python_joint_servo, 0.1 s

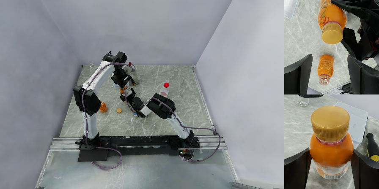R joints 54 137 63 78 19 -14, 389 123 70, 82 57 8, 55 -81 23, 62. L joints -25 118 119 -81 2 20, 371 145 178, 18 -12 -98, -70 -71 -4, 59. Camera -124 8 855, 52 -3 -85, -2 -100 2
right.servo_j([0.946, 2.399, 1.107, 1.365, 0.324, -0.252])
right.gripper.move(0.062)
left.servo_j([-0.442, 2.054, 2.085, -1.406, 0.030, 0.349])
left.gripper.move(0.059)

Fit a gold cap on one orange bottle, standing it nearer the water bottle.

right.servo_j([0.947, 2.384, 1.109, 1.353, 0.326, -0.251])
right.gripper.move(0.046)
left.servo_j([-0.442, 2.046, 2.143, -1.461, 0.038, 0.360])
left.gripper.move(0.060)
